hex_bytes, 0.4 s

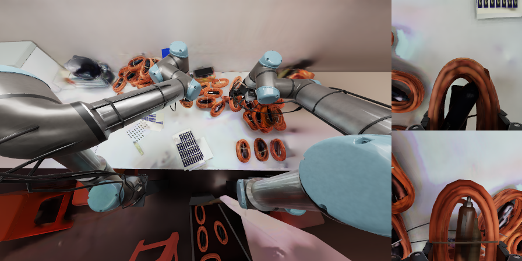R 257 617 468, -12 98 14, -99 -13 6, 73. L -73 619 491, 0 100 0, -93 0 -38, 74. Camera 758, -1 93 38, 100 1 0

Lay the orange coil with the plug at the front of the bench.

D7D67E73186C8547E7A1FC2B67B8118007FC9279E9
